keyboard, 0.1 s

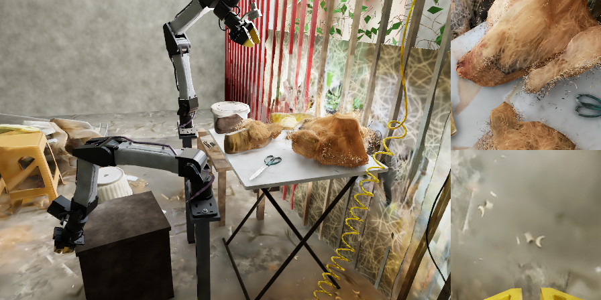R -593 811 913, -52 85 7, 79 45 42, 9. L 110 111 1276, 73 65 -23, -33 4 -94, 94. Camera 1191, 0 40 91, 100 -1 0

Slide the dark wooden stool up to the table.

R> d8 f1 s1 q1 l1
